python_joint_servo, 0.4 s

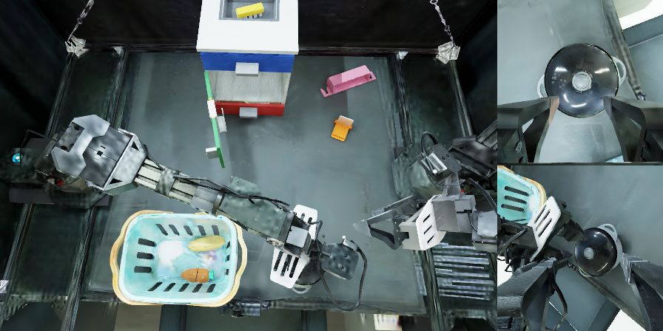R joints 57 -27 33 -44 72 137, -152 -202 252, 16 67 -72, 41 -71 -57, 61. L joints -19 40 -39 -1 69 1, -201 -95 114, -13 -29 -95, -93 36 2, 47. Camera -244 3 777, 34 2 -94, 3 -100 -1
right.servo_j([0.994, -0.474, 0.572, -0.767, 1.265, 2.383])
right.gripper.move(0.061)
left.servo_j([-0.335, 0.706, -0.676, -0.022, 1.197, 0.011])
left.gripper.move(0.047)

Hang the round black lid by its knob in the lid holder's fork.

right.servo_j([0.994, -0.452, 0.583, -0.768, 1.263, 2.384])
left.servo_j([-0.344, 0.703, -0.688, -0.013, 1.198, 0.011])
left.gripper.move(0.048)
